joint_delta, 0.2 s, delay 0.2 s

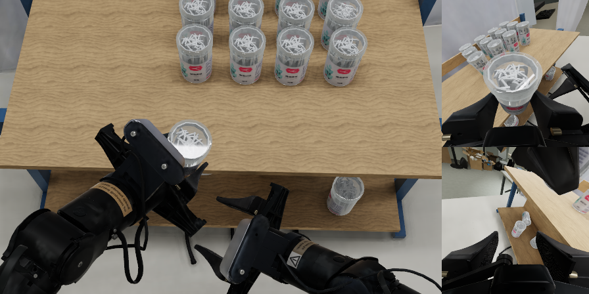R joints 48 75 -48 38 6 -58, 250 14 270, 54 71 -46, 84 -45 29, 64. L joints -36 75 -71 -4 32 21, 316 53 361, 68 -53 -50, -70 -67 -25, 47. Camera 5 20 989, 45 -2 -89, -5 -100 0

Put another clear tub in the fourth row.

R535644517377323741501 L453564451774519105456
